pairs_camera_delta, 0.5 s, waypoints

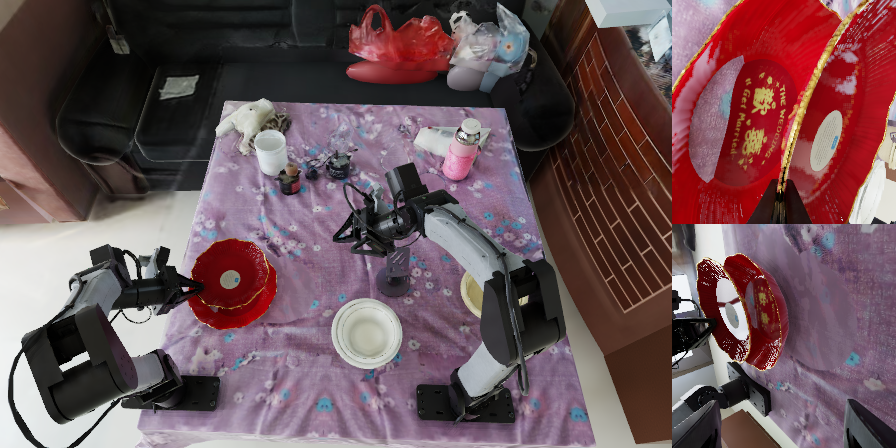R 24 40 888, -77 33 54, 63 44 64, 59. L -315 144 929, 67 3 74, 59 -63 -51, 3. Camera 948, 0 -54 -84

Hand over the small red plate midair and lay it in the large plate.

R: rotation rx=-0.1 ry=+0.2 rz=+0.0 grip=+1 | L: position x=+10 y=+22 z=+22 rotation rx=-4.4 ry=-1.1 rz=-0.8 grip=-3
